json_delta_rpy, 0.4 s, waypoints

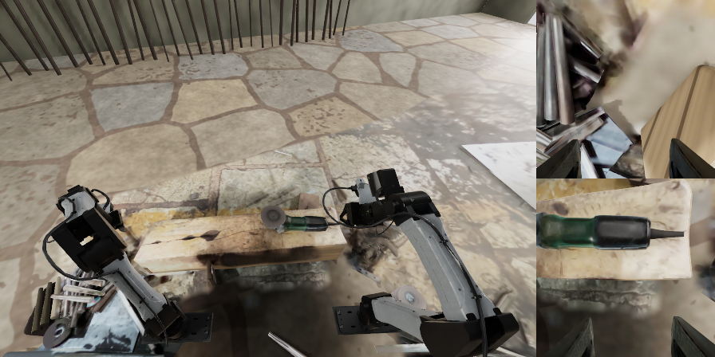R 252 -250 384, 39 21 -90, 5 -98 -21, 47. L 319 614 193, 4 4 -100, 50 -86 -2, 54. Camera -102 43 1002, 65 -4 -76, -4 -100 2

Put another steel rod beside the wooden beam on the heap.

{"right": {"position": {"x": -10.6, "y": -8.0, "z": -23.3}, "rotation": {"roll": -3.3, "pitch": 6.3, "yaw": -0.1}, "grip": 0.49}, "left": {"position": {"x": 52.3, "y": -54.0, "z": 19.0}, "rotation": {"roll": -0.9, "pitch": -0.7, "yaw": -19.1}, "grip": 0.56}}
